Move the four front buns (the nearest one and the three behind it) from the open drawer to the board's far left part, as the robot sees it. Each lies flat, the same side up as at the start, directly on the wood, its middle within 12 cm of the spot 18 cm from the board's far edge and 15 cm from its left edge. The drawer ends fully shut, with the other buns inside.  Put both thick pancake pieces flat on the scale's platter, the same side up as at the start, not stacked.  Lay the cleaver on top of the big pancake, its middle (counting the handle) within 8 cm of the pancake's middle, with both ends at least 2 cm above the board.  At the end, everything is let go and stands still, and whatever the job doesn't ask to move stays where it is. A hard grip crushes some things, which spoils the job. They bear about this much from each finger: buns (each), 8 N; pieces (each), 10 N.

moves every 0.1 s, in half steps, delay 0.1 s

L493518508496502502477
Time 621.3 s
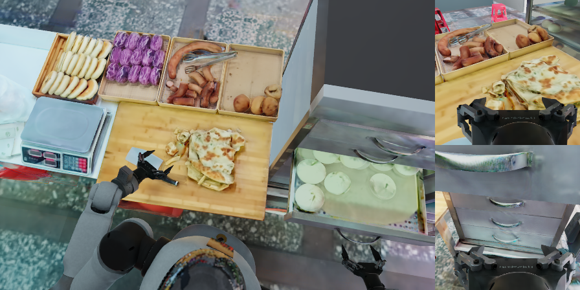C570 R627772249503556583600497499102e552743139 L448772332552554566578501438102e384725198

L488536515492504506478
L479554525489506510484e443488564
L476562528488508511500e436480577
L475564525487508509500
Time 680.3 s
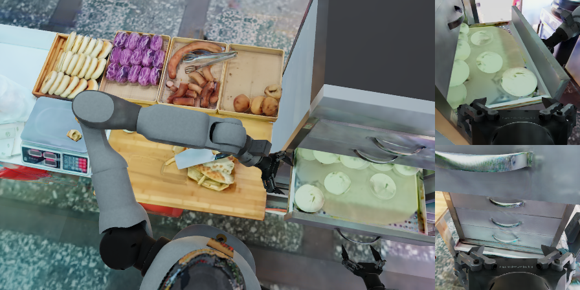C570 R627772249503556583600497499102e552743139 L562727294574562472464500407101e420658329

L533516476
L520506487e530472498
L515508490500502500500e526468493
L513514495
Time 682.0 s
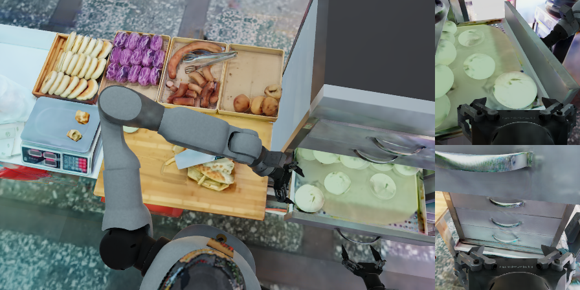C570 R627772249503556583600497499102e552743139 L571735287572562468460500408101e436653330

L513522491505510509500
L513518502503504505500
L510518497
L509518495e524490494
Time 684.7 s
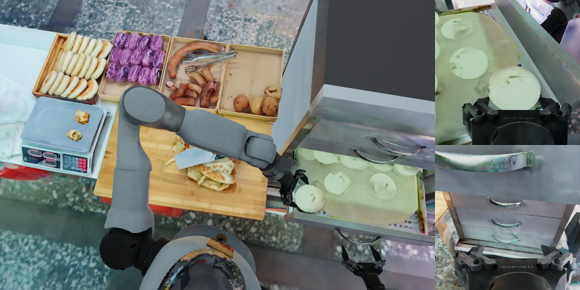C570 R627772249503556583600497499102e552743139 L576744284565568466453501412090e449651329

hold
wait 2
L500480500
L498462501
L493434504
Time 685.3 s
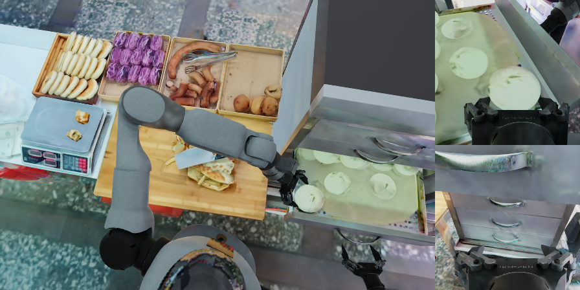C570 R627772249503556583600497499102e552743139 L576742284565568466453500412088e448650329

L486422503
L486430503
L487446500e482458478
L493472499e493468483
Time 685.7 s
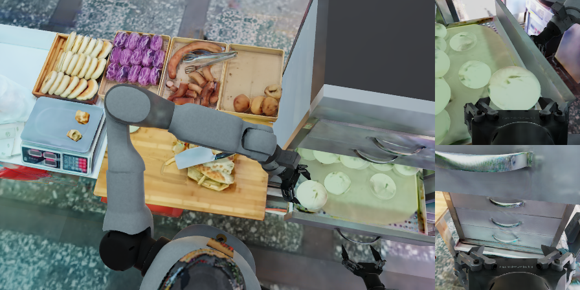C570 R627772249503556583600497499102e552743139 L574730285565568466453501412088e443644327

L500488500
L498502496
hold
hold
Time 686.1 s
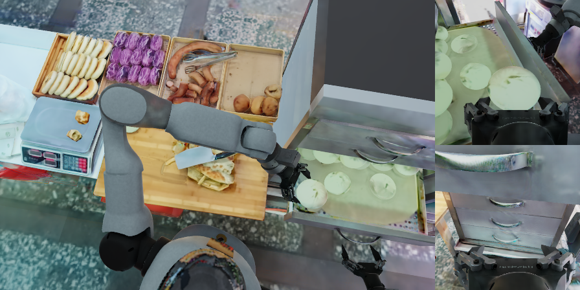C570 R627772249503556583600497499102e552743139 L572727285565568466453501412088e442641324

hold
hold
L486496516500490500500
L471494536500480500500
L455498548501472502500
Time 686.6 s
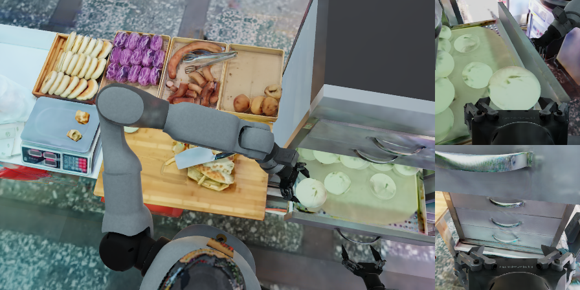C570 R627772249503556583600497499102e552743139 L571726287567568469458501409088e439640324

L449502549499470503500e438480481
L445504545498474501500e439480478
L444506548500476500500
L445508545501478502500
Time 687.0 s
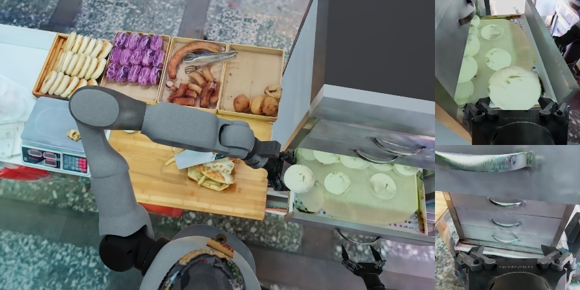C570 R627772249503556583600497499102e552743139 L562726298572568483477500403088e426638321

L444512543501482502500
L443514542500484500500
L441516542500484500500e445498477
L442518540501488502500e448496475
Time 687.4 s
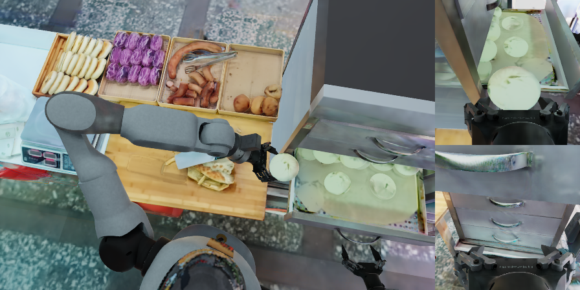C570 R627772249503556583600497499102e552743139 L551728307573568493490500400088e413640318

L442518540501490502500
L441520538500490500500
L442522535500492500500
L439524534498494501500e449516477
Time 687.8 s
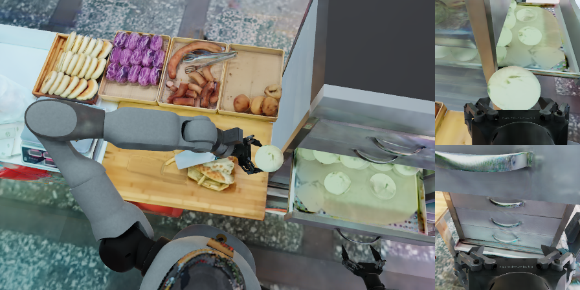C570 R627772249503556583600497499102e552743139 L540731316574568499498501400088e402642314

L441524534e453514475
L443522537501496502500
L441524538500494500500
L441524538
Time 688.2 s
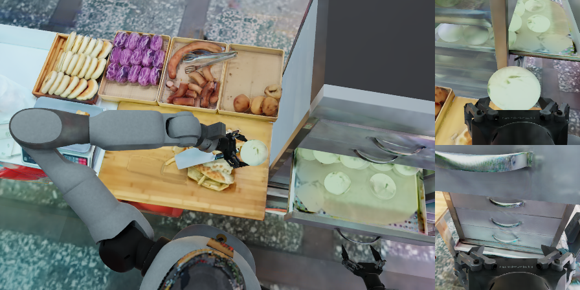C570 R627772249503556583600497499102e552743139 L529735322573568500500500400088e393646310

L440526536500494500500
L441524538501492502500e457524471
L442524535498492501500e462522470
L443524537500490500500
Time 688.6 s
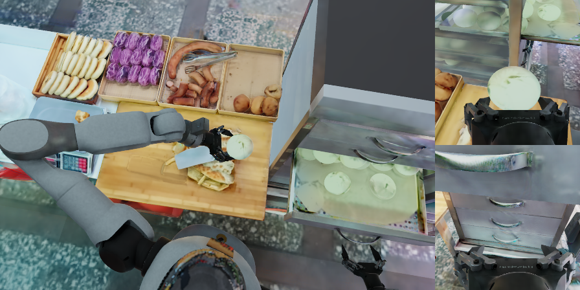C570 R627772249503556583600497499102e552743139 L516741330573568504505500400088e381654304

L439526539500488500500
L441526534500490500500
L442526535500488500500
L442528535500484500500e461556460
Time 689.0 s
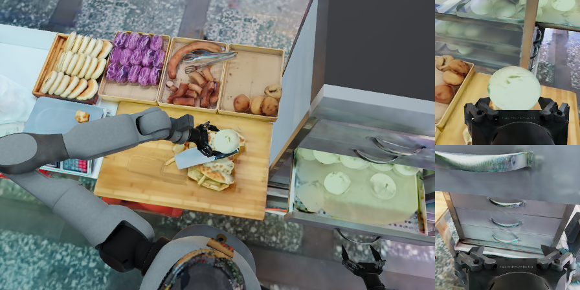C570 R627772249503556583600497499102e552743139 L504746337573568509512500401088e372664296

L443528533500484500500e461572457
L441530534498482501500
L444530532497480499500
L441528534500480500500e508404480
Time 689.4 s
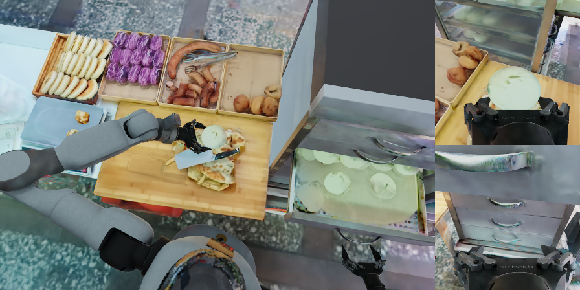C570 R627772249503556583600497499102e552743139 L493752344572568517524500403088e365673288

L434534533502478504500e511414483
L435536532499476503500
L439536526498476501500
L439534530501474502500
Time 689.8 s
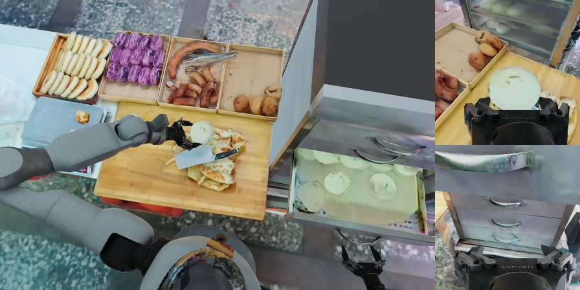C570 R627772249503556583600497499102e552743139 L481758350568568529539500408088e367659285

L438534528501472502500
L441534525498470501500
L441536525498468501500
L441536525500468500500
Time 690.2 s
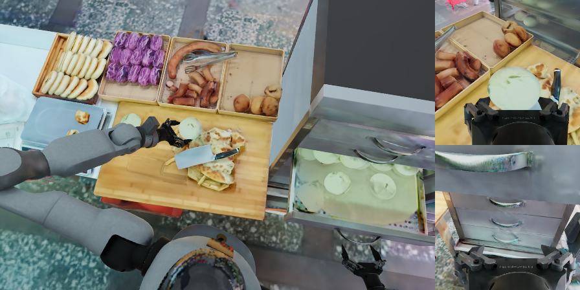C570 R627772249503556583600497499102e552743139 L469764357560568543558500419088e367654283

L441536522500466500500
L440536523499466503500
L444534523498466501500
L444536523500466500500
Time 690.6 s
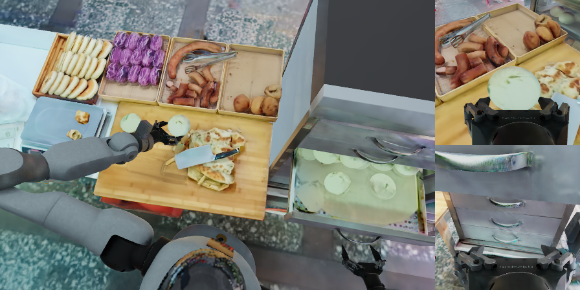C570 R627772249503556583600497499102e552743139 L457771363547568556577500436088e367655283

L443538521500466500500
L441538522498466501500
L441536525498466501500
L439536526500466500500
